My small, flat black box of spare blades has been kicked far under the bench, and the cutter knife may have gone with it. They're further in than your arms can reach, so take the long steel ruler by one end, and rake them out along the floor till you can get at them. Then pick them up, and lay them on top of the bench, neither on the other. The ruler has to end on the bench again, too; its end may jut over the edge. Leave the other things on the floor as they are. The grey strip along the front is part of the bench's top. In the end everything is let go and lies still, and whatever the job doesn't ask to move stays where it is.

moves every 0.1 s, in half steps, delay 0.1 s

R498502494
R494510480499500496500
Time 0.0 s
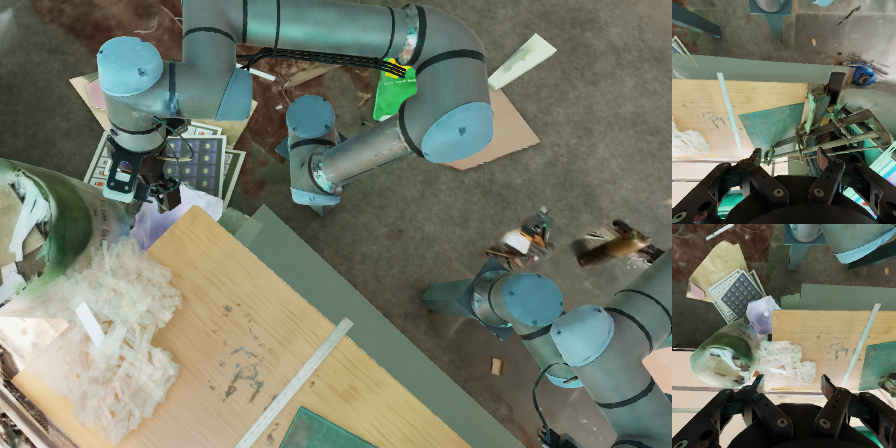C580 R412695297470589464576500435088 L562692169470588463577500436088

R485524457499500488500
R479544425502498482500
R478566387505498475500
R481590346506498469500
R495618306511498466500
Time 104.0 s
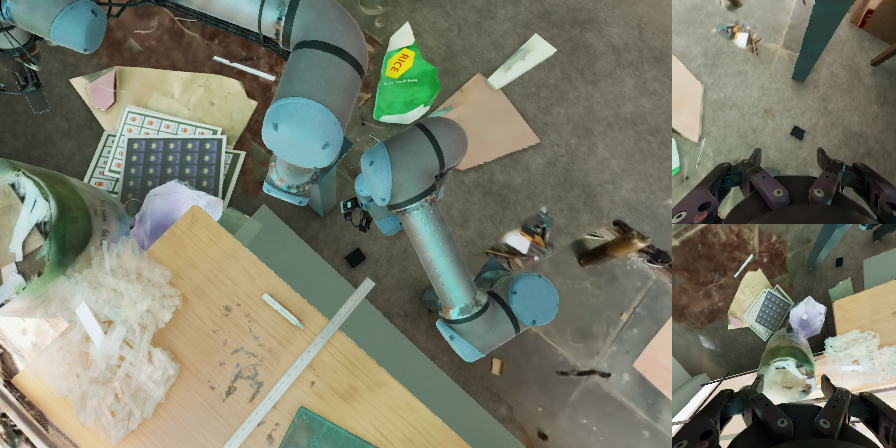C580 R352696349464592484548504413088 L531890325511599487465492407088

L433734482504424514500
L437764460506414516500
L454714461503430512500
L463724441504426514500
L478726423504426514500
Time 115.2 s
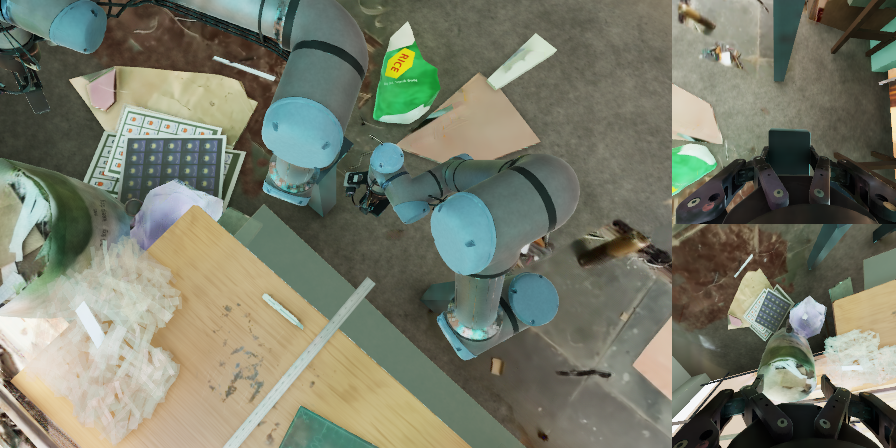C580 R352696349464592484548504413088 L529817322500599490434493425064

L463328395519512489490
L477328383521512491490
L490334377522512493490
L502332366523512494490
L512338364523514494490
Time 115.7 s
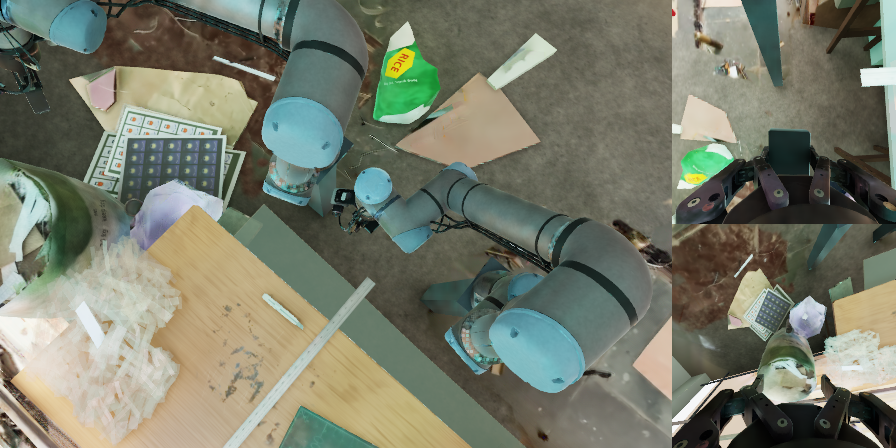C580 R352696349464592484548504413088 L524789304505600501429505430064

L521354370522512497490
L529376385519512499490
L529402406516508499490
L524432431512506499490
L517458457507504500490
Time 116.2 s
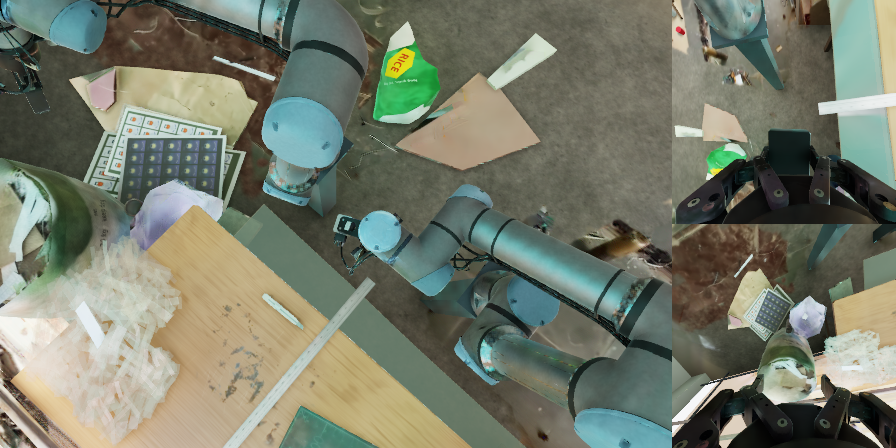C580 R352696349464592484548504413088 L527768286507599511425512435064

L510478476
L506490487
L503496493
L502498496
hold
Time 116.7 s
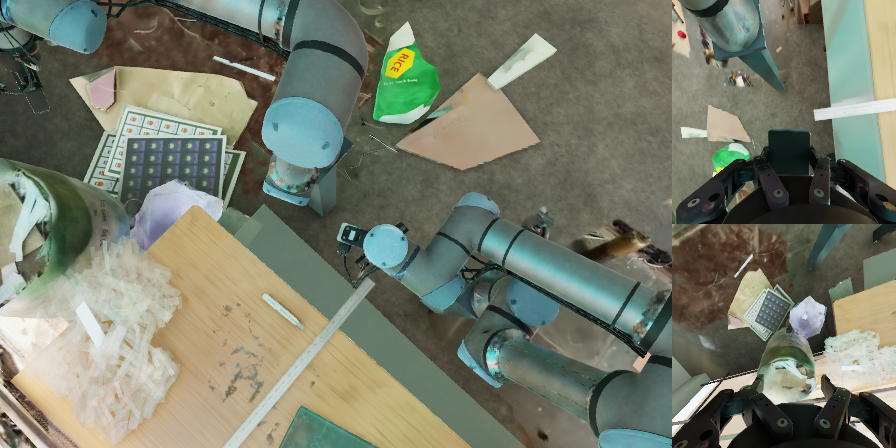C580 R352696349464592484548504413088 L528766284507599512424513436064

hold
L479506494498496501490
L426520480495490503490
L355544453490482507490
L286574414482474509490
L313568423486478507490
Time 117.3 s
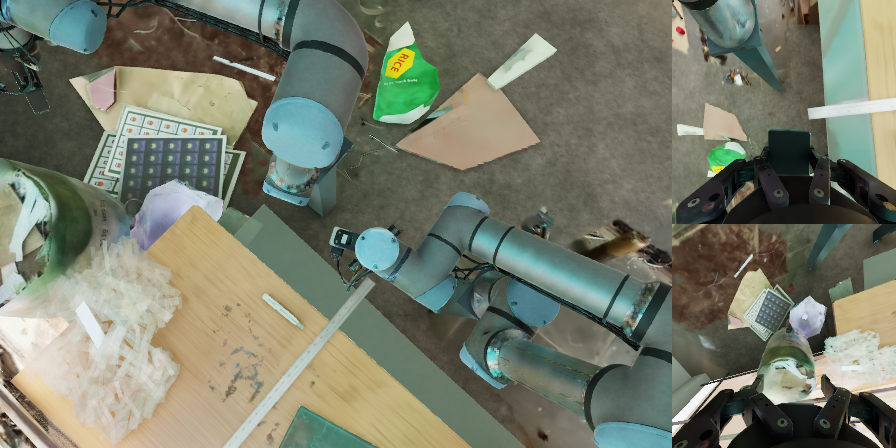C580 R352696349464592484548504413088 L514770279504599509428509431064

L294594390481474508490
L306606375483476507490
L351588395486480504490
L380578407489484505490
L424552437492490503490
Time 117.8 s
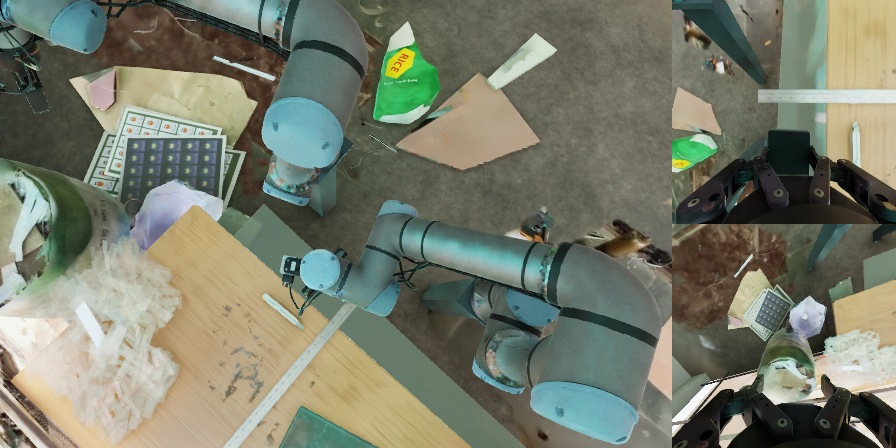C580 R352696349464592484548504413088 L490782265501600502436502423064

L453532462494494502490
L474518479
L486508490
L492504496
L494502499
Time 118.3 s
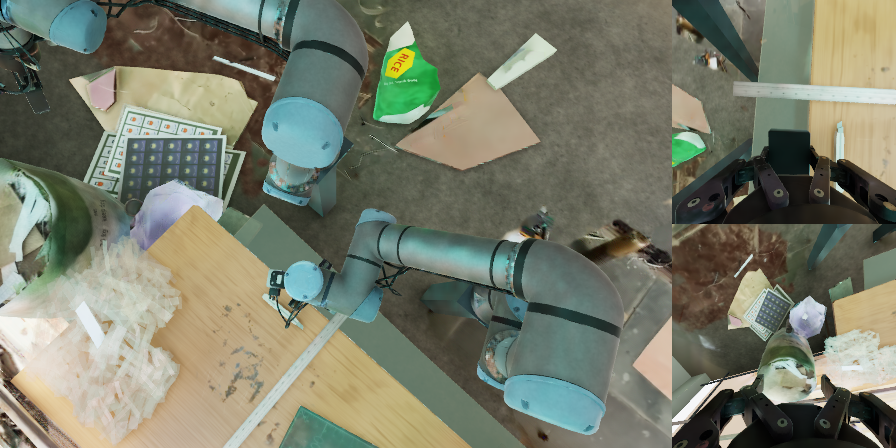C580 R352696349464592484548504413088 L485786260500600500438500422064

L496500501
hold
hold
L499512503
L501536502
L501550502
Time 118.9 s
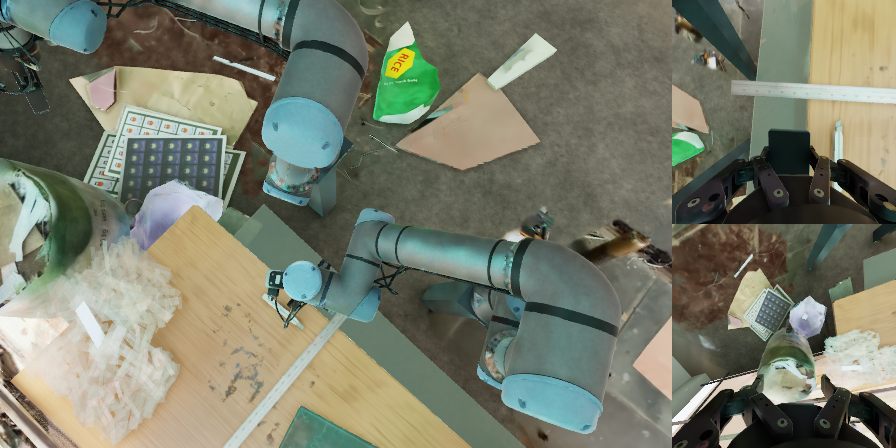C580 R352696349464592484548504413088 L484787260500600499438500422064

L504546502
L506534501
L504520499
L504510499
L503504501
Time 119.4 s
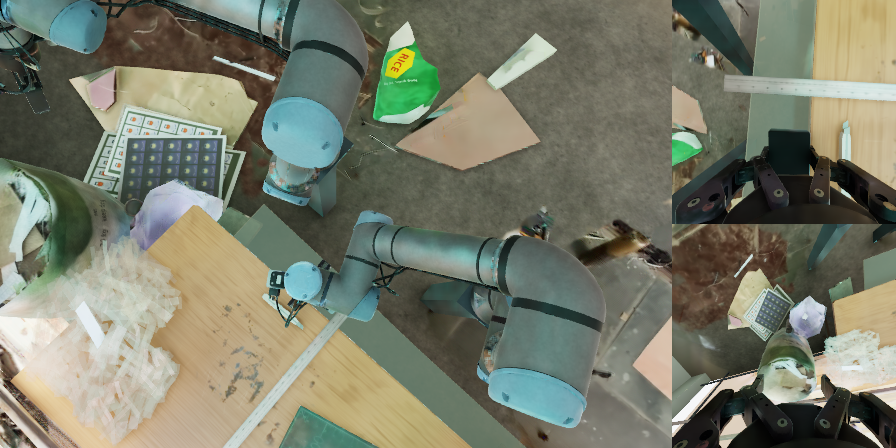C580 R352696349464592484548504413088 L484792260500600499438499422064

L503502501
hold
hold
L503500501503500501524
L504500502503500501524
L503498501503500501524
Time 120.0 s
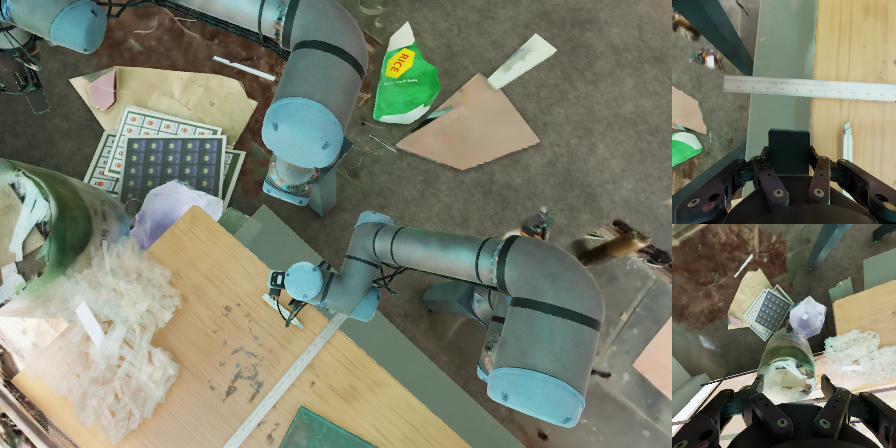C580 R352696349464592484548504413088 L485793260500600500438500422064

L500496500503500501524
L500482500500500500524
L499470498500500500510
L499460498
L497454499
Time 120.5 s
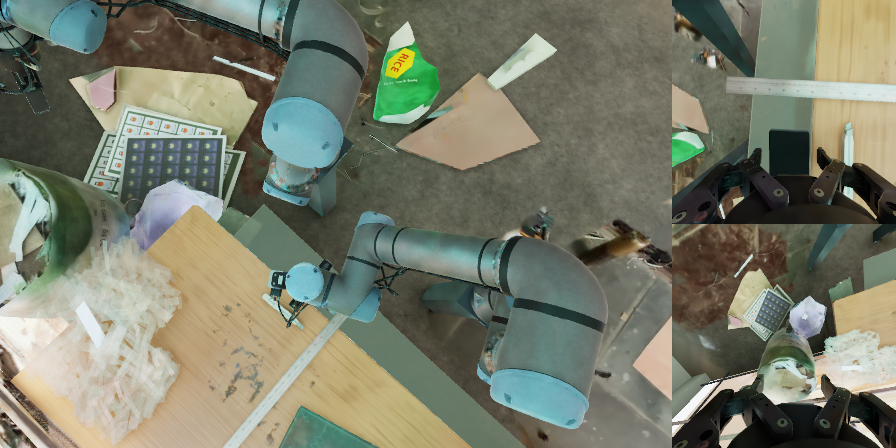C580 R352696349464592484548504413088 L485790260500600501438501422088

L497450499
L497454499
L497454499
L497454499
L497452499
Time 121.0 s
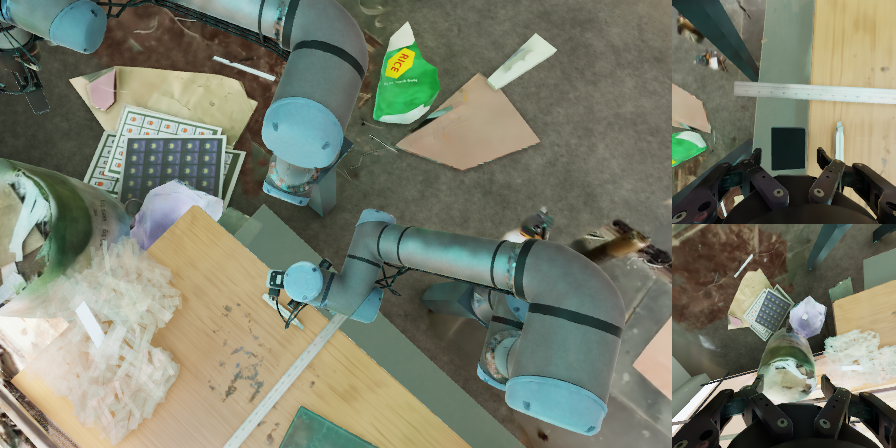C580 R352696349464592484548504413088 L485784260500600501438501422088

L497450499
L497448499
L499450498
L499462498
L499472498
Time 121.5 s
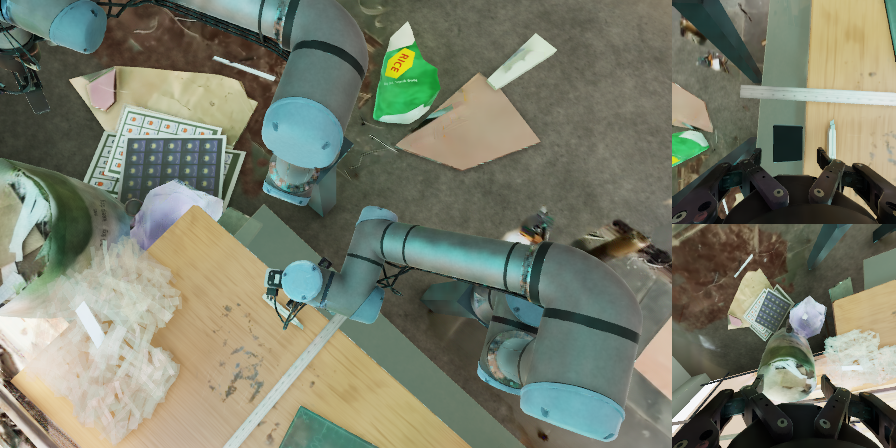C580 R352696349464592484548504413088 L485777260500600501438501422088

L497484499
L497490499
L497494499
L497496499
hold
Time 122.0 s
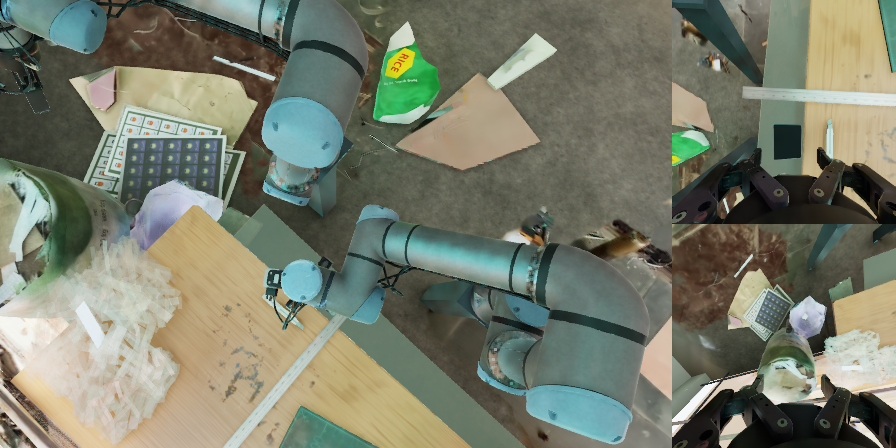C580 R352696349464592484548504413088 L485775260500600501438501422088

hold
hold
hold
hold
hold
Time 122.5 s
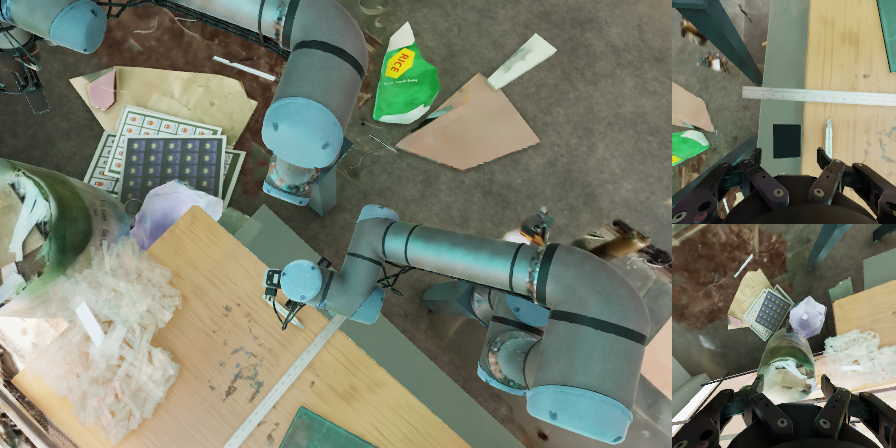C580 R352696349464592484548504413088 L485775260500600500438500422088

hold
hold
hold
hold
hold
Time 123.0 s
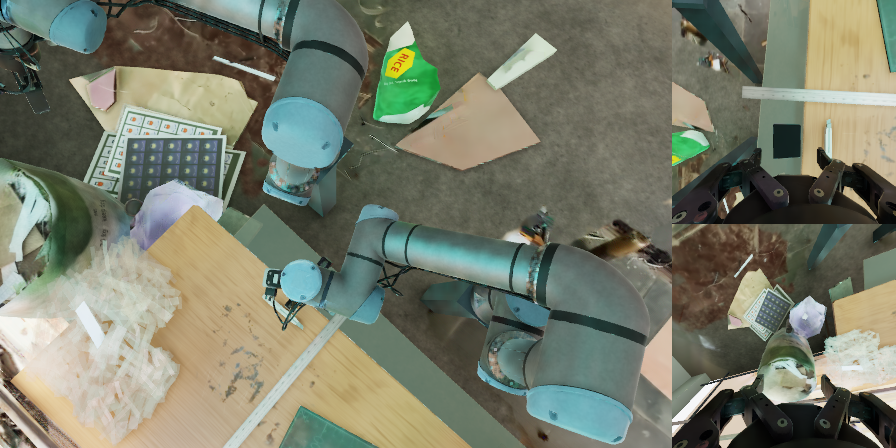C580 R352696349464592484548504413088 L485775260500600500438500422088

hold
hold
hold
hold
hold
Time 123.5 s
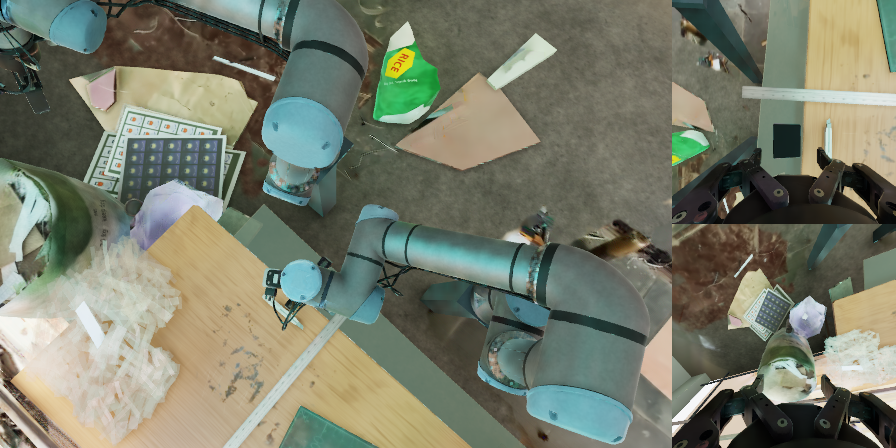C580 R352696349464592484548504413088 L485775260500600500438500422088

done
